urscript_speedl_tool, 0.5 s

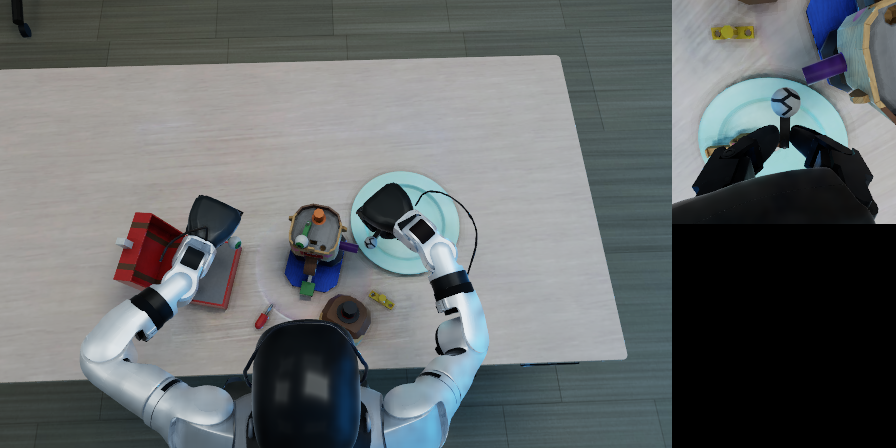R 93 940 331, 4 100 0, -83 4 55, 7, tips -8 76 127, -7 89 126, -47 40 57. L -216 926 316, -18 97 15, 57 -2 82, 7, tips 1 77 120, 0 91 125, 45 46 56. Camera 1064, 0 94 34, 100 -1 0

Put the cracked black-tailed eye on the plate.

speedl(in_tool([-0.031, -0.031, 0.106, 0.00, 0.04, 0.32]), a=5) # right
rq_move(255) # right
set_thumb([0.000, 0.000, 0.000]) # right
set_index([0.000, 0.000, 0.000]) # right
set_middle([0.000, 0.000, 0.000]) # right
speedl(in_tool([-0.044, 0.038, -0.045, -0.11, 0.03, 0.36]), a=5) # left
rq_move(255) # left
set_thumb([0.000, 0.000, 0.000]) # left
set_index([0.000, 0.000, 0.000]) # left
set_middle([0.000, 0.000, 0.000]) # left
